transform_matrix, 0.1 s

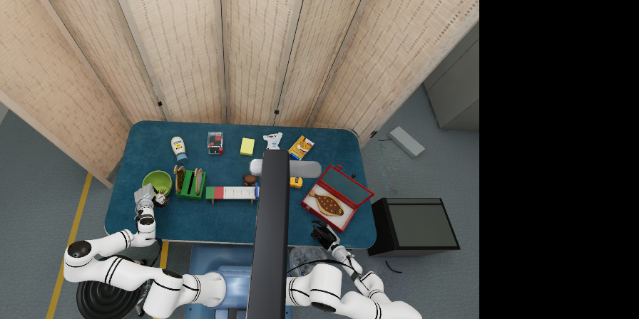R 270 -321 138, 62 60 50, 66 -6 -75, 26, tips -30 81 135, -35 121 134, -30 80 72, -46 84 67, -64 89 60. L 362 384 168, 19 -59 -79, 81 55 -22, 65, tips 36 62 138, 39 141 136, 32 81 72, 49 85 65, 66 90 57. Camera 4 31 1297, 45 -1 -89, 2 -100 2
right matrix: 0.423 0.660 0.621 0.270 -0.795 -0.058 0.604 -0.321 0.435 -0.749 0.500 0.138; gripper: 0.026; thumb: -0.030 0.081 0.135; index: -0.035 0.121 0.134; middle: -0.030 0.080 0.072; ring: -0.046 0.084 0.067; little: -0.064 0.089 0.060
left matrix: -0.558 0.808 0.189 0.362 0.594 0.548 -0.589 0.384 -0.580 -0.217 -0.785 0.168; gripper: 0.065; thumb: 0.036 0.062 0.138; index: 0.039 0.141 0.136; middle: 0.032 0.081 0.072; ring: 0.049 0.085 0.065; little: 0.066 0.090 0.057

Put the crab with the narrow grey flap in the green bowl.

right matrix: 0.423 0.661 0.620 0.270 -0.795 -0.058 0.603 -0.321 0.434 -0.749 0.501 0.137; gripper: 0.032; thumb: -0.030 0.081 0.134; index: -0.035 0.120 0.133
left matrix: -0.697 0.676 0.238 0.397 0.592 0.731 -0.341 0.400 -0.404 -0.097 -0.910 0.185; gripper: 0.040; middle: 0.032 0.081 0.071
